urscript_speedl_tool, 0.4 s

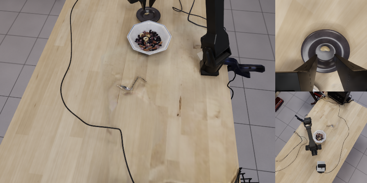R 42 542 693, 2 100 -4, 87 0 50, 30. Camera 597, 0 89 45, 100 0 0

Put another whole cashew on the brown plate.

speedl(in_tool([-0.189, -0.140, -0.034, -0.04, -0.01, -1.05]), a=5)
rq_move(175)
